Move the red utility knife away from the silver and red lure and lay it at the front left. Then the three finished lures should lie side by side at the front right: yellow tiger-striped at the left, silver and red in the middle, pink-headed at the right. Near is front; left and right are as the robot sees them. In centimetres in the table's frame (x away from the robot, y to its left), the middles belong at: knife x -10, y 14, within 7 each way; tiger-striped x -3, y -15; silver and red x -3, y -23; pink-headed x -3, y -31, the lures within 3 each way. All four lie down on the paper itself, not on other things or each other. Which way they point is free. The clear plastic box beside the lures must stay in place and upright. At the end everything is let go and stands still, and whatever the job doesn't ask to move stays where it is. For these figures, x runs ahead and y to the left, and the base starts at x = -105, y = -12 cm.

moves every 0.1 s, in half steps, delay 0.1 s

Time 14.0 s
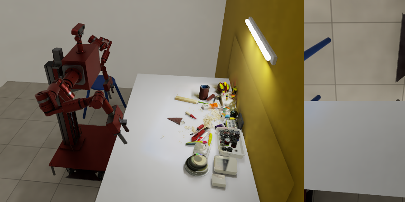C534 R459760540541591499496500400094e363703532 L395873822518598498488500401094e391754875 E500508

B518503512
B518504512
B518504512
B518504511
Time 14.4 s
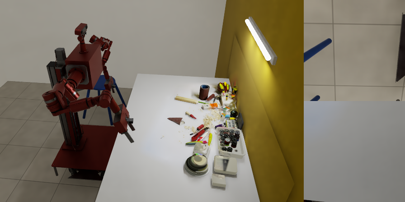C534 R469760544541591500499500400094e373703533 L397873823518598499491500400094e392754876 E500508

B518504511
B518504511
B518504512
B518504512
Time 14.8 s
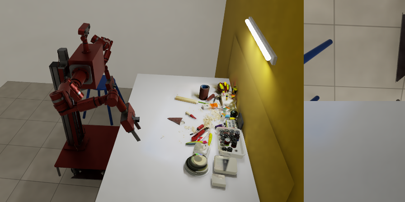C534 R476760546541591500501500400094e381703534 L399873824518598499493500400094e392754877 E500508

B518504512
B518504512
B518504512
B518504511
